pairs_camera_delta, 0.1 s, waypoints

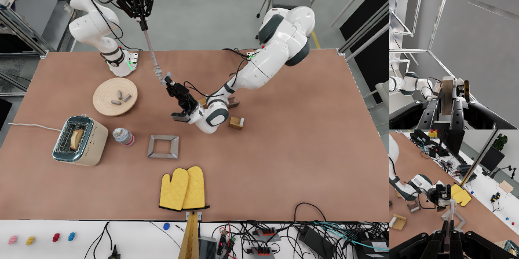R -184 -375 556, 25 89 37, -72 43 -55, 8. L -116 -207 640, -59 -58 -57, 63 12 -77, 17. Camera 931, -1 -35 -94

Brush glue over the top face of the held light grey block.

R: position x=+10 y=-9 z=+9 rotation rx=+0.8 ry=+0.4 rz=-0.4 grip=-8 | L: position x=+0 y=+0 z=-1 rotation rx=+0.1 ry=+0.1 rz=+0.1 grip=-17
